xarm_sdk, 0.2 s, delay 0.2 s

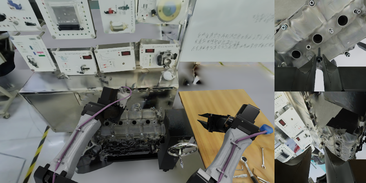R 315 -370 298, 73 10 -68, -68 21 -70, 23. L 376 47 255, 53 -31 -79, -60 -79 -9, 10. Camera -50 -34 888, 70 -4 -72, -7 -100 -1
right.set_servo_cartesian([315.4, -369.7, 298.2, -134.2, 12.6, -94.5])
right.set_gripper_position(227)
left.set_servo_cartesian([376.4, 46.7, 255.2, -173.5, -37.3, -41.0])
left.set_gripper_position(99)

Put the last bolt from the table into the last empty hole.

right.set_servo_cartesian([315.4, -369.5, 298.2, -134.2, 12.6, -94.5])
right.set_gripper_position(236)
left.set_servo_cartesian([385.7, 69.0, 241.5, -173.8, -34.7, -33.5])
left.set_gripper_position(0)
